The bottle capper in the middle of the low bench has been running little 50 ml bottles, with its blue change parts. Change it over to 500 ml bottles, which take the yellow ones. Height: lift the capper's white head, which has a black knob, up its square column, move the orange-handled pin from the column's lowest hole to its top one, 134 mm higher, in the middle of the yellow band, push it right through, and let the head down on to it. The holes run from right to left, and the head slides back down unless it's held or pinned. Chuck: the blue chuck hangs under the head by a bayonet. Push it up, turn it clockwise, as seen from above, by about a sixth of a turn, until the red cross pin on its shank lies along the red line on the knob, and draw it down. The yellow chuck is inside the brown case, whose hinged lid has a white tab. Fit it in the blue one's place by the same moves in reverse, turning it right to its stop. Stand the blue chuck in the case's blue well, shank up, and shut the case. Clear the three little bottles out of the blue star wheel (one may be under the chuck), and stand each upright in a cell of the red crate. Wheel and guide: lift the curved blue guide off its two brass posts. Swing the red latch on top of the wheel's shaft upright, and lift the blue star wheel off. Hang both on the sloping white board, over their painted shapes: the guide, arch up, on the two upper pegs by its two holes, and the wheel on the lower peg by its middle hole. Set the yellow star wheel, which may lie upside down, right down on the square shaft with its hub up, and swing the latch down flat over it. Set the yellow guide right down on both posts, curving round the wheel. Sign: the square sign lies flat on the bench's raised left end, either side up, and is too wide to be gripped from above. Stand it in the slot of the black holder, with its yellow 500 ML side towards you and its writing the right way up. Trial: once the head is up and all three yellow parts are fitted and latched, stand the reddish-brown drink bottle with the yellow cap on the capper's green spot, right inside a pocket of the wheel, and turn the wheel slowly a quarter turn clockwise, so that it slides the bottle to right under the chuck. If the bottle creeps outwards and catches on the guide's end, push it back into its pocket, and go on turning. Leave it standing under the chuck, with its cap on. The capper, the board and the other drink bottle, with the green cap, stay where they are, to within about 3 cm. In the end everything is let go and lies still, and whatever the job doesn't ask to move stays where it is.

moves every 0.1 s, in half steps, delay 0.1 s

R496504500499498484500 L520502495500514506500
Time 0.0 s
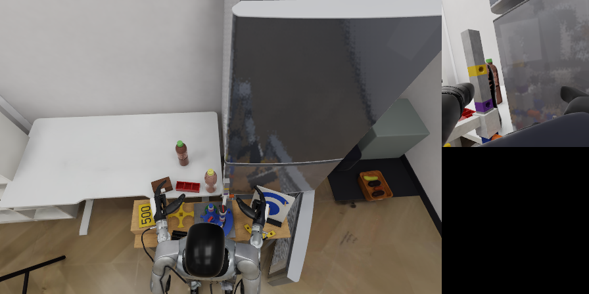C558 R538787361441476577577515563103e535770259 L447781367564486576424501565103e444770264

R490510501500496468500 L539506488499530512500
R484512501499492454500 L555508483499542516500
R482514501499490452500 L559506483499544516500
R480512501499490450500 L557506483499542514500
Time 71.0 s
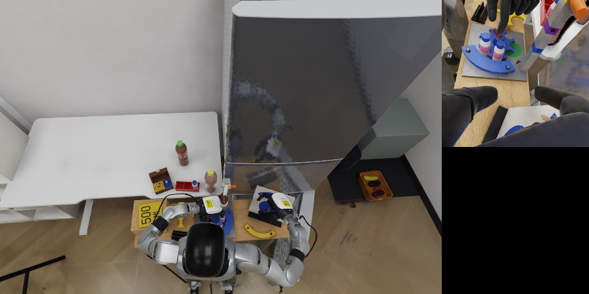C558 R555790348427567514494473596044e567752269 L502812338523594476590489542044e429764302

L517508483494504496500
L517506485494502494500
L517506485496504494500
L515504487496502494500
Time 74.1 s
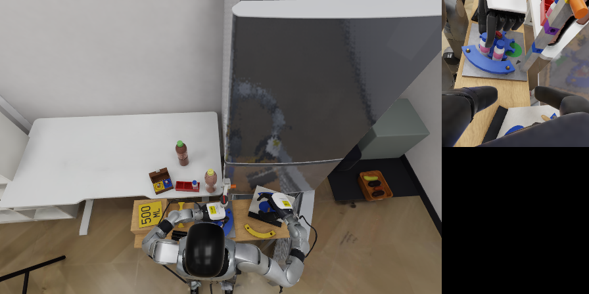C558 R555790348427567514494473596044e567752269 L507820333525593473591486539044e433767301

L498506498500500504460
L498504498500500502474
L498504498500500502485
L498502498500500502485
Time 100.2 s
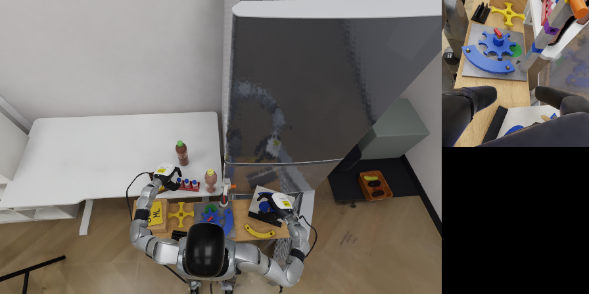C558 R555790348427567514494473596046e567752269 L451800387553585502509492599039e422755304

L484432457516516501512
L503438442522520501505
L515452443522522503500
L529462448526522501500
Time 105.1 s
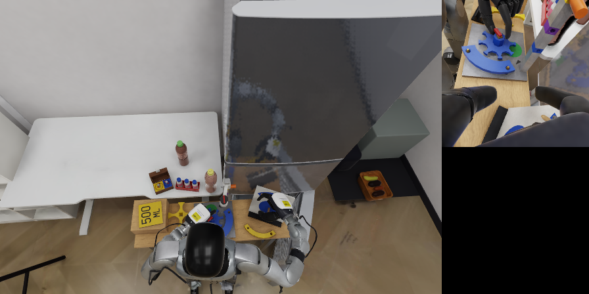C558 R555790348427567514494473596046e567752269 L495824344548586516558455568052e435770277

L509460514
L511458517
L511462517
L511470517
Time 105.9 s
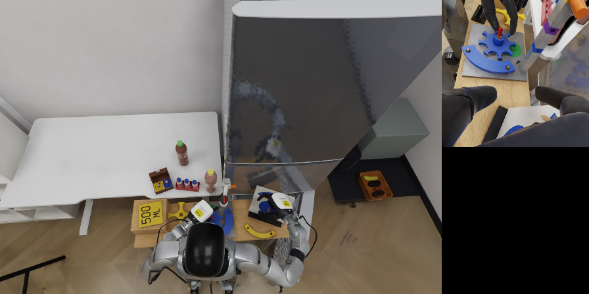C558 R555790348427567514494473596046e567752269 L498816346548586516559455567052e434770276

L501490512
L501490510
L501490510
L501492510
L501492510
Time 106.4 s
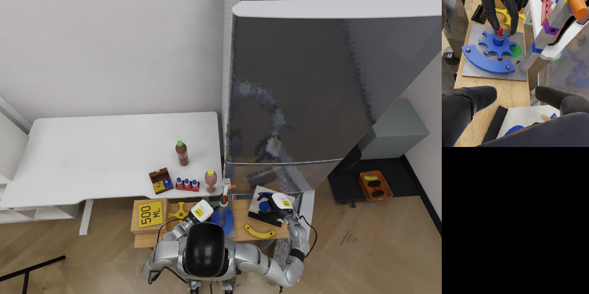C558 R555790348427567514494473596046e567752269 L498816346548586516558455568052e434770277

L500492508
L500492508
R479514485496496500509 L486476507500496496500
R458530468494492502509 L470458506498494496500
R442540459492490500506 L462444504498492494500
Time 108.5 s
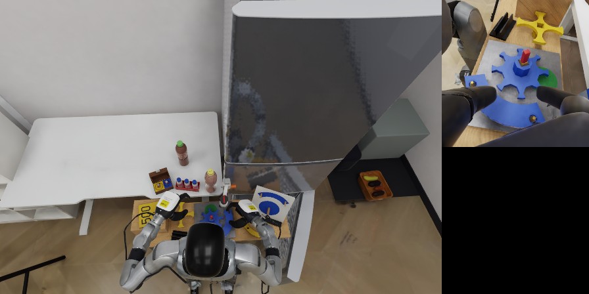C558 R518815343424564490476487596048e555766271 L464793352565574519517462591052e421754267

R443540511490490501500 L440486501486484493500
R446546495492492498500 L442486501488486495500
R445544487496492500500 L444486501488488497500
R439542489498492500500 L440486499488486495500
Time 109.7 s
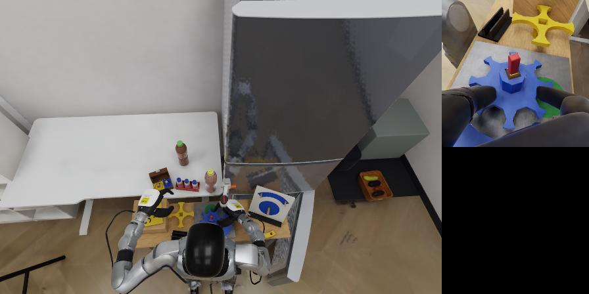C558 R503828346424563483473493596049e547772280 L446784354571567522495474596052e417747265

R482496495502494500500 L466498498492496502500
R490498497 L470498496494496502500
R496500498 L476500495496496504500
L480502495496498504500
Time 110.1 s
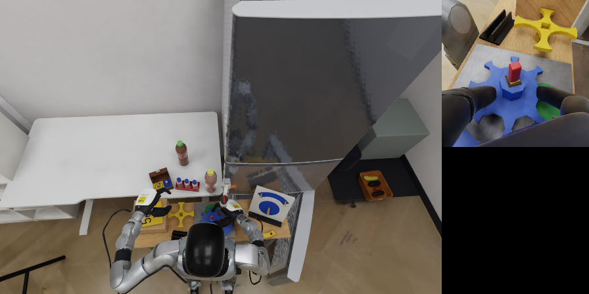C558 R500828345425563482470492595049e547772280 L444784354572566522492476597052e416746266

L482504497496498506500
L484504497496498506500
L484504497498500506500
L484504495498500506500
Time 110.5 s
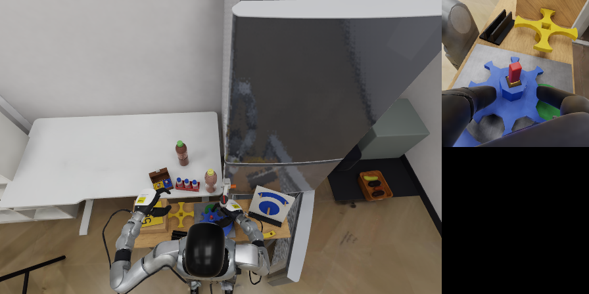C558 R500828345425564482470492595049e547772280 L443783354572566522491477597052e416745265

L486504497
L492504498
L496504498
hold
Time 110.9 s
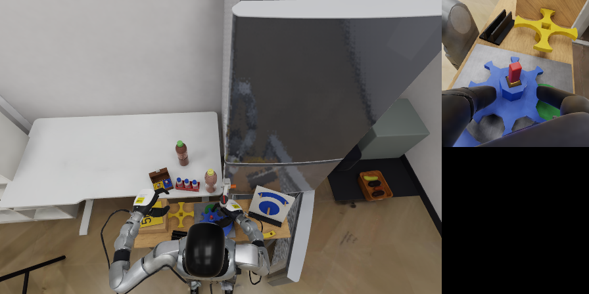C558 R500828345425564482470492595049e547772280 L442784354571567522491477597052e416745265

hold
hold
hold
R492506496
R486510495
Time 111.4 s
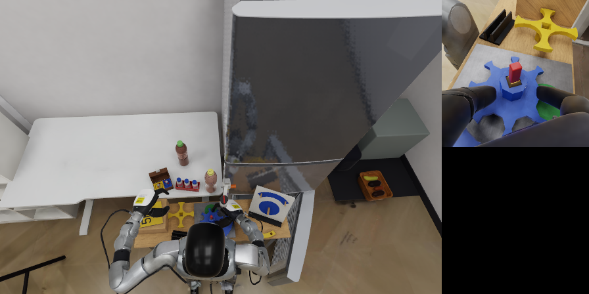C558 R500828345425564482470492595049e547772280 L441784354570568522492477597052e416745265

R486514493
R488514493
R492516492
R492516492
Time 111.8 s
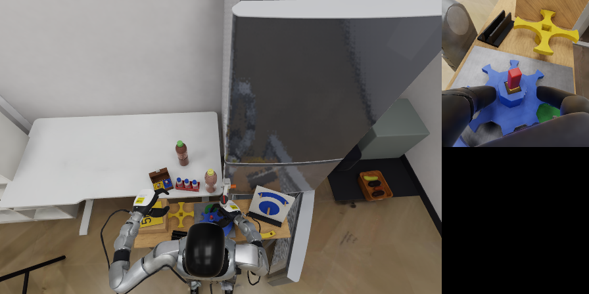C558 R498829344425563483470491595049e546773280 L441784353570568522492477597052e416745265

R490516493
R489516491
R494512492
R498508496
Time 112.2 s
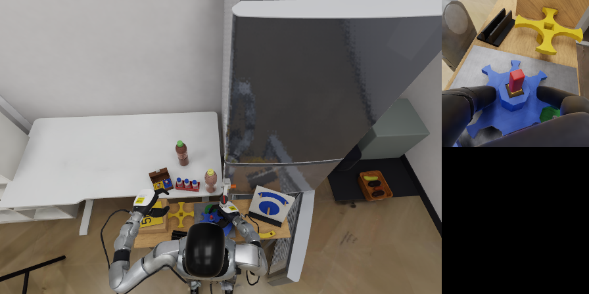C558 R496831344425564483470491595049e545773280 L441784353570568522492477597053e416745265

R500506496
R500506496
R498504498498498500460
R500504498498498500460
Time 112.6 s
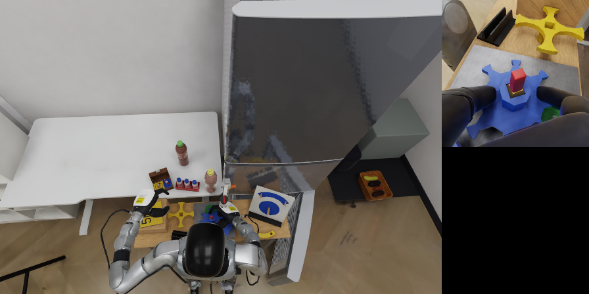C558 R496832343425564482470491595043e544773280 L441784353570568522492477597053e416745265

R500504498498500500469
R500502498498500502472
R500502498498500500472
R498502498498500500472
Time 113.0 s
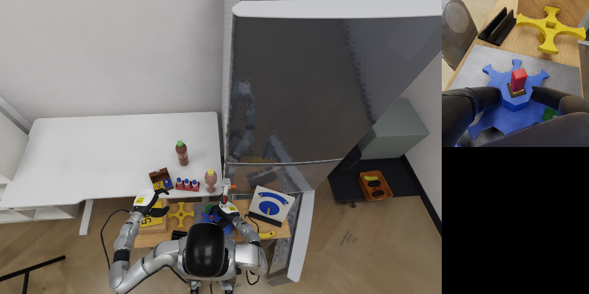C558 R496832343425564482470492595035e545773280 L441784353570568522492477597053e416745265

R500502500
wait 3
R500488498
R500474500
R498460500
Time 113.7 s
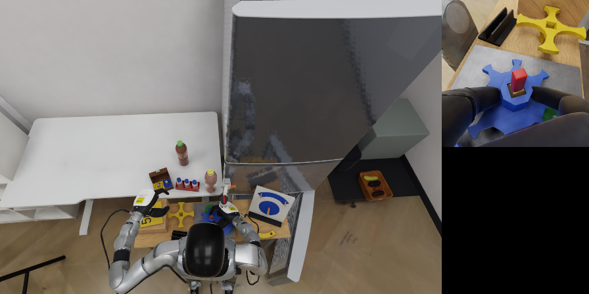C558 R496831343425564481470493595035e545773280 L441784353570568522492477597053e416745265

R498454500
R498452502
R498452502
R498446502
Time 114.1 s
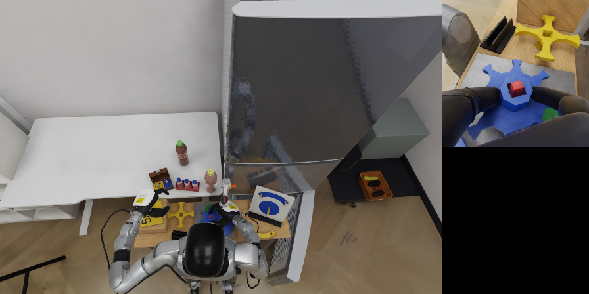C558 R496825343425564481471494595035e545773277 L441784353570568522492477597053e416745265

R498440502
R500434504
R504432506506498502490
R532444498506498500490
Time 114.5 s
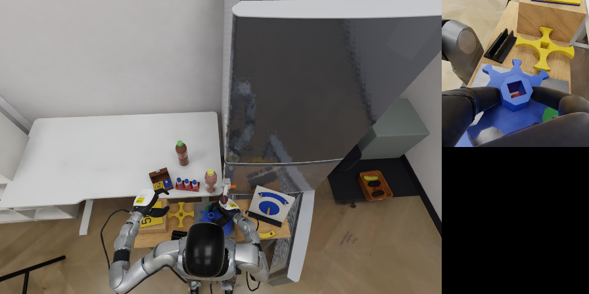C558 R496817342425563480470494595035e546772274 L441784353570568522492477597053e416745265

R560456493506496498490
R578462490506496496490
R552466495506496500490
R552472495510494497490
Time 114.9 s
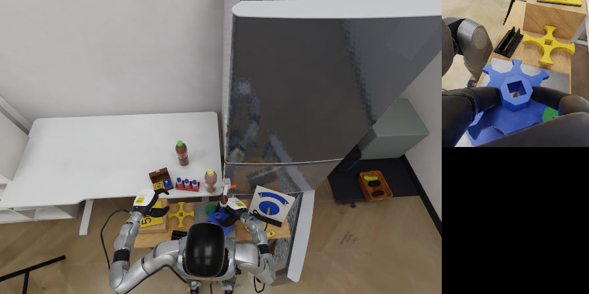C558 R506812340427565479468495595035e552769272 L441784353570568522492477597053e416745265

R564478494512490493490
R586484491513486487490
R562486497510492491490
R560488499515488487490
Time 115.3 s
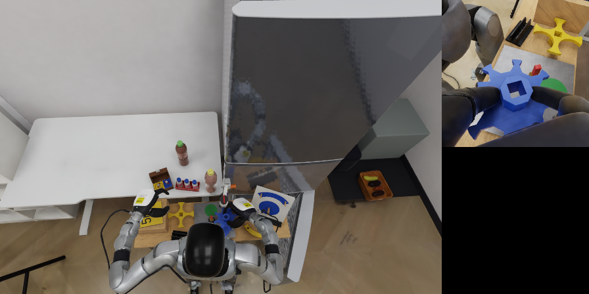C558 R516810338432570477461493592035e558764272 L441784353570568522492477597053e416745265

R568490498521484483490
R566492498519484483490
R564494498521484481490
R566494498523480477490
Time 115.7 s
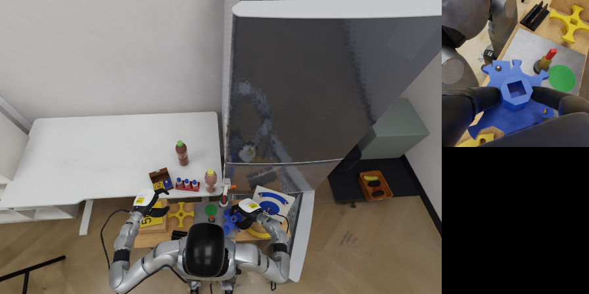C558 R526810337441577476452490587035e562760273 L441784353570568522492477597053e416745265

R574496496526476471490
R570496496528476468490
R564494496528476470490
R564494496528476468490
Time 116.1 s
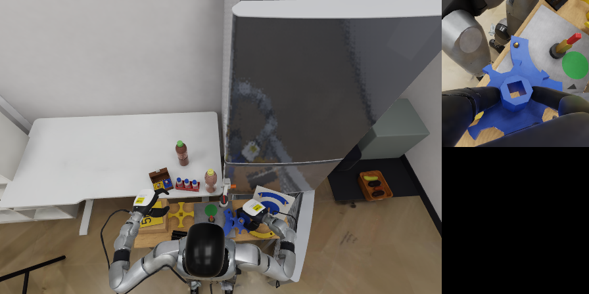C558 R536810336457588480438488577035e565757274 L441784353570568522492477597053e416745265

R564494494526476469490
R560494495526476469490
R560494495526476469490
R558496495526476467490
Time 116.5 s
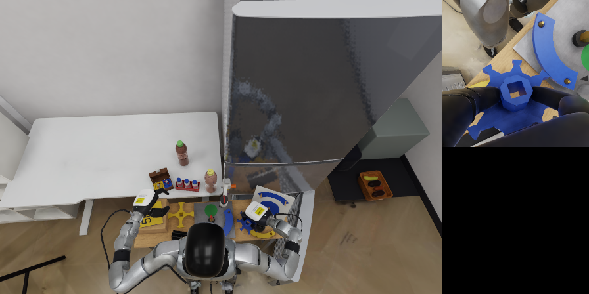C558 R544810334476596488424489564035e566755274 L441784353570568522492477597053e416745265

R554496495524474469490
R554496493524474467490e517466481
R554498493522474467490e521456477
R550496499524472469490
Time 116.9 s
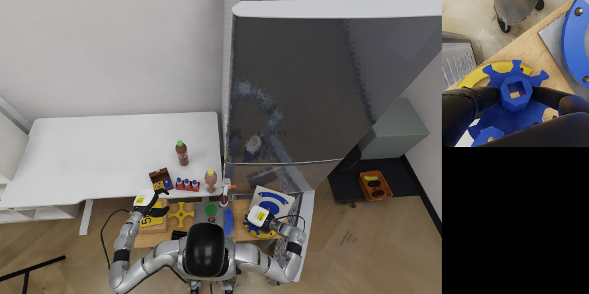C558 R551811332495600498413497549035e567754272 L441784353570568522492477597053e416745265

R540496506527470473490
R546498505524470469490
R548498507524470467490e513454485
R549498509524470467490e516450491
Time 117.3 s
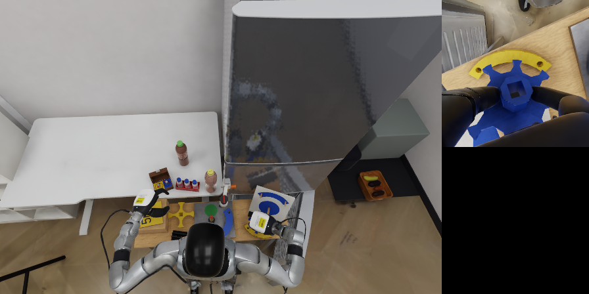C558 R557811330510599510406507533035e569747269 L441784353570568522492477597053e416745265

R543500524521478475490
R532502536515486485490
R532502536509492489490
R535504522505496490490
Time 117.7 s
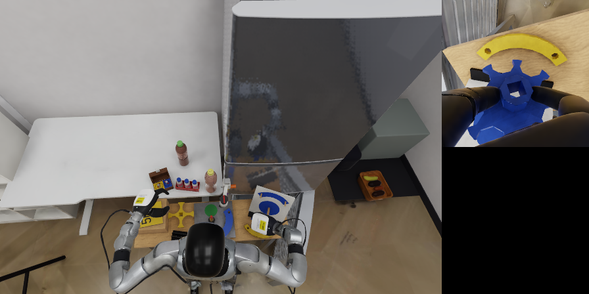C558 R560812334519596522403515520035e571743269 L441784353570568522492477597053e416745265

R531504518504498492490
R529500518504500492490
R529498520506500492490
R531498518506500492490e507480520
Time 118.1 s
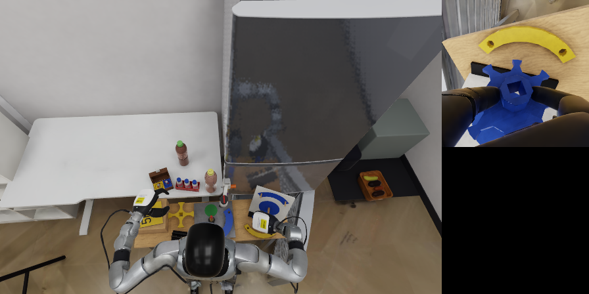C558 R562814336521595523403517517035e572742273 L441784353570568522492477597053e416745265

R531498520506500492490e507478522
R525494517504502496490
R519494513
R521490511504504496490
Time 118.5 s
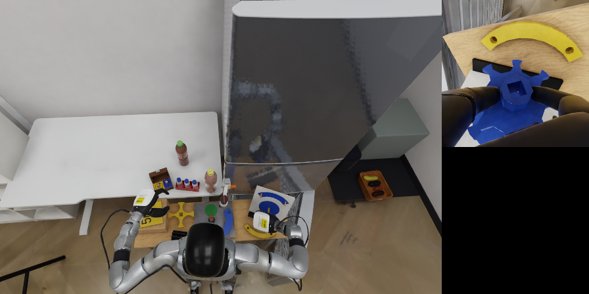C558 R564815337522594524403519516035e573740275 L441784353570568522492477597053e416745265

R519488513504504496490
R519486515506504496490
R519486513504502496490
R515488513
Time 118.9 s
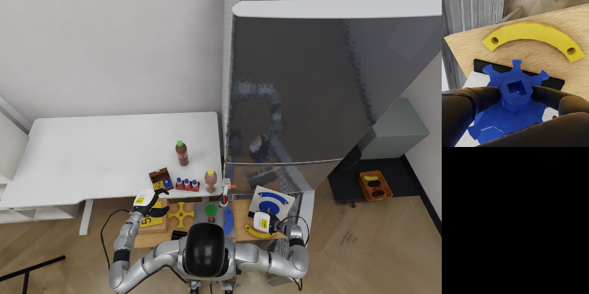C558 R565815337523594524403519516035e573740275 L441784353570568522492477597053e416745265

R511492509
R506496502
R504498500
hold
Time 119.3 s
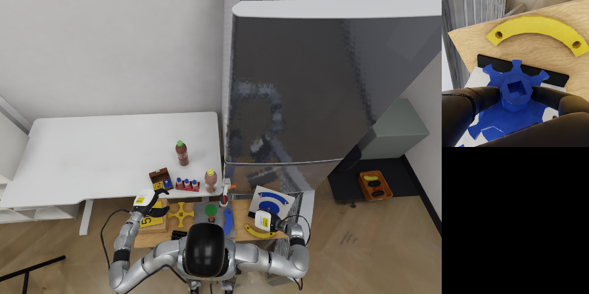C558 R566814339524594525404520517035e573739276 L441784353570568522492477597053e416745265

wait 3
R502500506502502500490
R503500512506506502490
R503500512506506502490
R503498510504504502490e502490504
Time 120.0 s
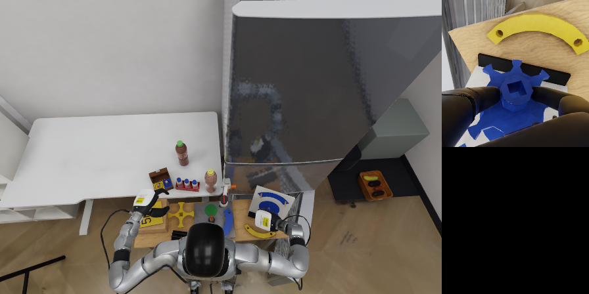C558 R566814339524593526404520519035e573739276 L441784353570568522492477597053e416745265

R502498506e502488506
R500502502
R498506502
R502506506
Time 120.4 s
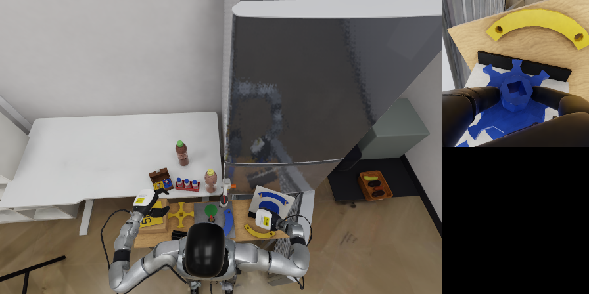C558 R567813341524593527404519520035e573738277 L441784353570568522492477597053e416745265

R502506504
R504508500e503484514
R502506500e505480516
R502506500
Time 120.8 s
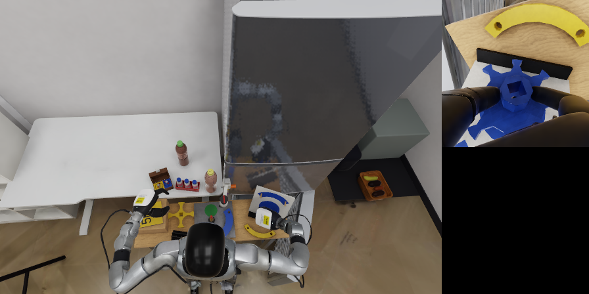C558 R567813342524593528404519520035e573738278 L441784353570568522492477597053e416745265

R500508502
R506506504
R504504504
R504506502e501492512
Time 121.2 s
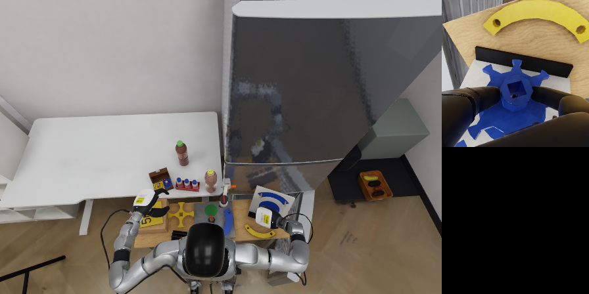C558 R567814343524593528404518521035e574737280 L441784353570568522492477597053e416745265

R506506504e501492514
R504508504
R506510504
R506508506
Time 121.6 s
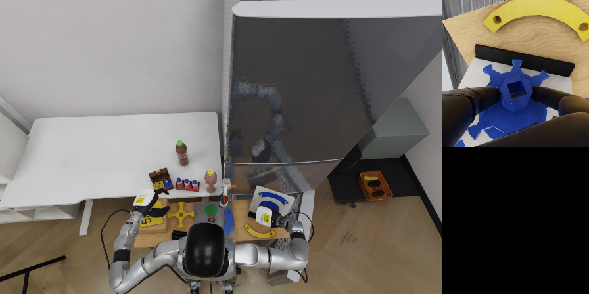C558 R568815344524593527404519520035e574737282 L441784353570568522492477597053e416745265

R506506506
R508506506
R508508506e501494514
R508508506e501494516
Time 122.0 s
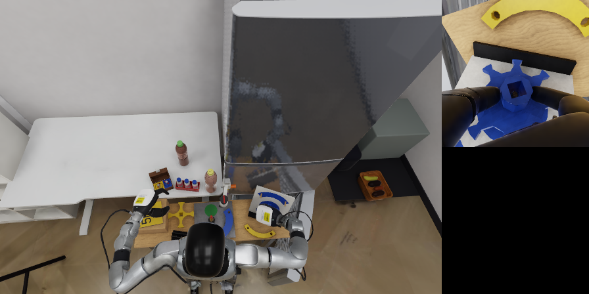C558 R568815346524593527404518520035e574738284 L441784353570568522492477597053e416745265

R506508504
R506506504
R506506508
R508506508
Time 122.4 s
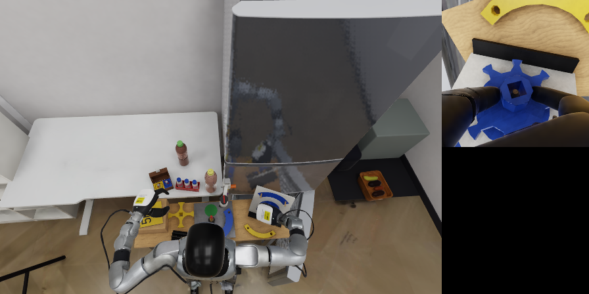C558 R569816348523593527404518520035e573739286 L441784353570568522492477597053e416745265

R508508506500500498490
R508506506
R508506508e499494516
R509504510e499492518
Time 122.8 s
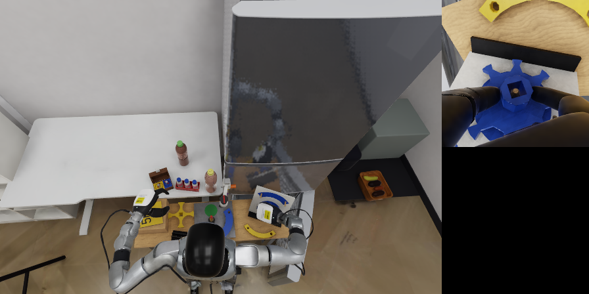C558 R570817349523593528404518520035e573740288 L441784353570568522492477597053e416745265

R508508504
R508506506
R510504507
R508502506
